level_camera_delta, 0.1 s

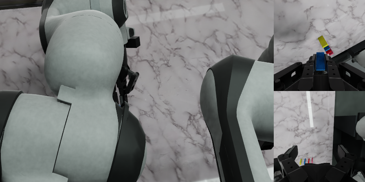R 221 644 236, -1 100 -4, 10 -3 -99, 85. L -48 844 370, 12 73 -67, 90 -37 -24, 18. Camera 945, 0 91 43, 100 0 0

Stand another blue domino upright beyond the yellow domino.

R500500500 L521522507491467536482
